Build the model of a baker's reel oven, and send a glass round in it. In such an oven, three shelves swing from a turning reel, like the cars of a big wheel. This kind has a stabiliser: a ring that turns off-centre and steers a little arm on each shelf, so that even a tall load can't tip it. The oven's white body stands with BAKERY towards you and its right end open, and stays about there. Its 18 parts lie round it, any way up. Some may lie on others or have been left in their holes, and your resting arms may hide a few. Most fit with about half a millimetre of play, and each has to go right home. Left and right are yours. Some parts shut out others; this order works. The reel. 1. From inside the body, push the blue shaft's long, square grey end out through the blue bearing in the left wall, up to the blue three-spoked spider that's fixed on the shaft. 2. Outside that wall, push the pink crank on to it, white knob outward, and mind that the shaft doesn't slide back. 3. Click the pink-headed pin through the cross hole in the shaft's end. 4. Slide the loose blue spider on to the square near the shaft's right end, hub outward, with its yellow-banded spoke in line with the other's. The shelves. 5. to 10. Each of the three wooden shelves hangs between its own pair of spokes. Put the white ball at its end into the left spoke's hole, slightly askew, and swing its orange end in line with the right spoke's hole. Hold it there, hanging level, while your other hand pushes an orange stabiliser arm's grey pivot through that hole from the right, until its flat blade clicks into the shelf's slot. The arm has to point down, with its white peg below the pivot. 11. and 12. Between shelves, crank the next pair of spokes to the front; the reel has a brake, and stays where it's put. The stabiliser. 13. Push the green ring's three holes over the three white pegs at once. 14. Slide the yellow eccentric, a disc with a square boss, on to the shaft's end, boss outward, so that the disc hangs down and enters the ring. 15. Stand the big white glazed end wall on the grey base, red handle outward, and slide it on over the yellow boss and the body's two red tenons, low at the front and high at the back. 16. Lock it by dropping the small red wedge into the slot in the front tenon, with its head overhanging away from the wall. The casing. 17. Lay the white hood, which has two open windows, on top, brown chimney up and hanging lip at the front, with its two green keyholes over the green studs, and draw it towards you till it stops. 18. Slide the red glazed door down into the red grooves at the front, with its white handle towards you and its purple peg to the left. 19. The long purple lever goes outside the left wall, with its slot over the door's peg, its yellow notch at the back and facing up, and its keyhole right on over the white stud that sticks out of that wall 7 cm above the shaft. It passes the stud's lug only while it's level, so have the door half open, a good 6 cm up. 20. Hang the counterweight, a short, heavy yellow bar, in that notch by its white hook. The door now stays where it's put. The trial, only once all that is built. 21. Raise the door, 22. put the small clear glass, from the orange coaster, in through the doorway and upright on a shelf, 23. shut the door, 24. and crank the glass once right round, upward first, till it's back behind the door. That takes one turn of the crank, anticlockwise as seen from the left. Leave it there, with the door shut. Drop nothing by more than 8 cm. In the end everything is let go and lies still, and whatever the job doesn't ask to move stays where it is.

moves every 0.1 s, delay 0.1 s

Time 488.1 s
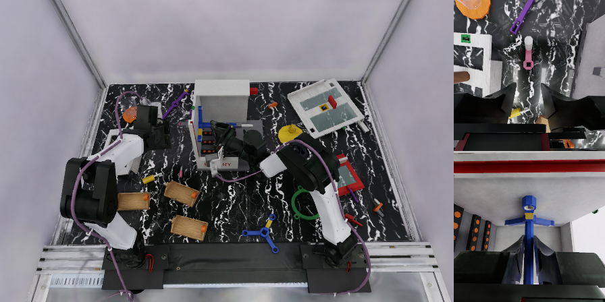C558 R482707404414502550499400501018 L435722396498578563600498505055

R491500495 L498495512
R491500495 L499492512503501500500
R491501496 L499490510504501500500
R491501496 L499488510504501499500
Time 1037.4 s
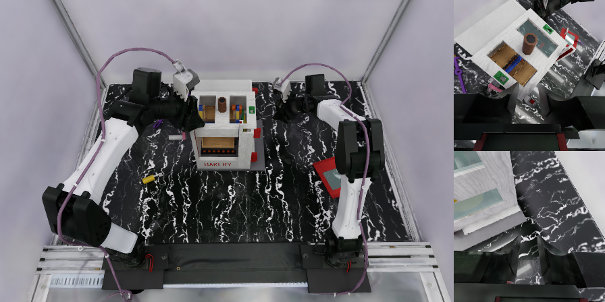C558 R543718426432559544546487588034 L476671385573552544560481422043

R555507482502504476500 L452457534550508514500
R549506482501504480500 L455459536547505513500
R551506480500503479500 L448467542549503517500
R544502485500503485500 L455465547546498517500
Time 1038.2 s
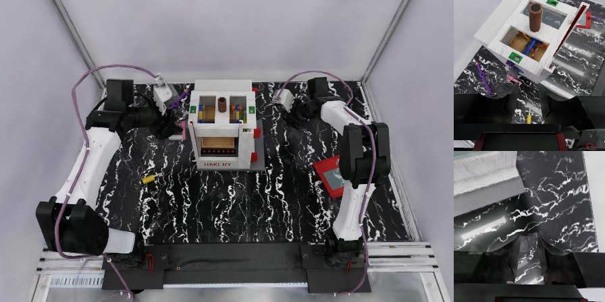C558 R555722421451576544537472589034 L461676384575550544548505412043

R549502474498500481500 L464475544547506520500
R552501471497499479500 L464479544548508520500
R553501469496497477500 L466480544550512521500
R548502472496498480500 L470477542546510519500
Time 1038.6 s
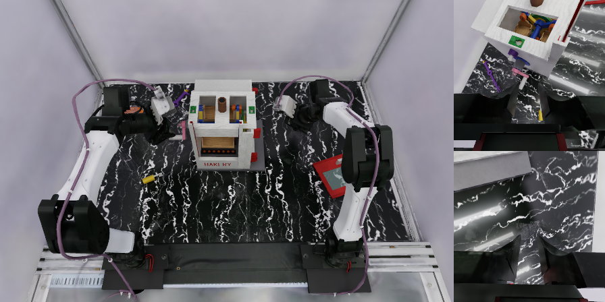C558 R562723416462583541528468590034 L454684385573552544540519410043

R548502469495498480500 L469482541545511519500
R549501467494497480500 L471484542545512520500
R544500470495498483500 L473483540542510518500
R544498468494498483500 L472491538540510518500
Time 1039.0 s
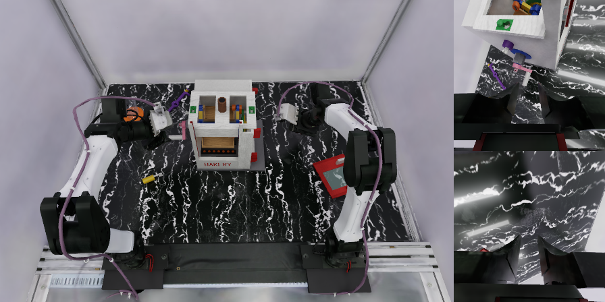C558 R568724411474589537516466593034 L450691385573553542528533410043

R544497468494497483500 L472494538540511518500
R541498470494498485500 L473491538538509516500
R543498467493497484500 L472496536538510516500
R544498464492496482500 L472497535539512517500
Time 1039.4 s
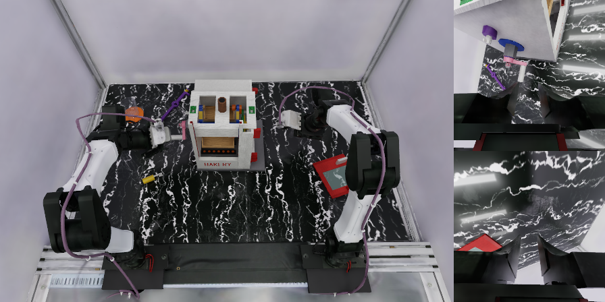C558 R573723406483593534506467594034 L447701384574555539518540410043

R540498467492497485500 L474490536538510515500
R544497463490495482500 L474493534538511516500
R546497460489493480500 L475494533540512516500
R550496454486490477500 L476489534537509514500
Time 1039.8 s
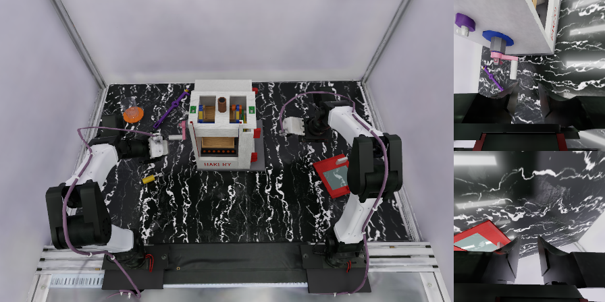C558 R578722401493596529495471596034 L445709381575556536508546412043

R550495452485490477500 L478483537533505512500
R544495459487492481500 L480473542531503511500
R541495461487493483500 L481469542531502510500
R538496463488495485500 L481470541530502510500
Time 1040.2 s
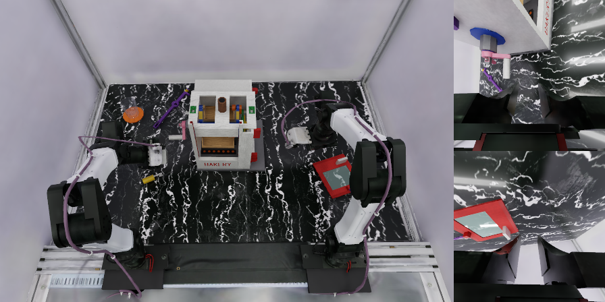C558 R585720394507597521480480596034 L444713380575555535504550413043

R536496463488496486500 L481470541529501510500
R532497467490498489500 L480471541529501510500
R530497469490498490500 L482472539528501510500
R529497470491499491500 L485473535525502509500
